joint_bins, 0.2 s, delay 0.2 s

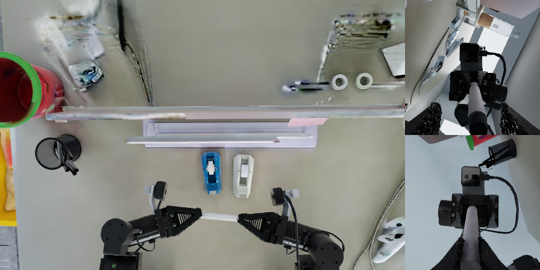R joints 4 79 27 44 -70 104, 287 -50 217, 27 96 -5, -35 5 -93, 14. L joints -2 79 36 16 71 -85, 298 58 213, 25 -96 -14, 37 -4 93, 49. Camera 563 6 946, -11 5 -99, -1 -100 -5

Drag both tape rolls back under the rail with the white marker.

118 122 121 124 134 103 0 149 110 110 141 130 120 136
